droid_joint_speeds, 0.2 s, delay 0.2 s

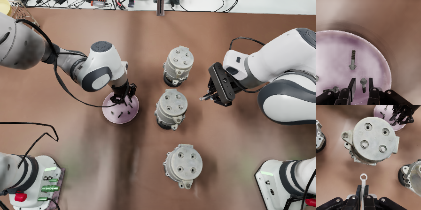R joints 62 -26 -16 -157 14 149 -78, 280 -179 230, 2 37 -93, 93 33 15, 7. L joints -6 23 -36 -136 4 153 -82, 337 164 25, -16 -13 -98, 63 -78 0, 27. Camera -2 20 838, 37 -1 -93, 2 -100 2

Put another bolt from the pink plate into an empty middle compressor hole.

[0.00, 0.00, 0.00, 0.00, 0.00, 0.00, 0.00, 1.00, 0.00, 0.01, 0.00, 0.00, 0.00, 0.00, 0.00, 0.69]
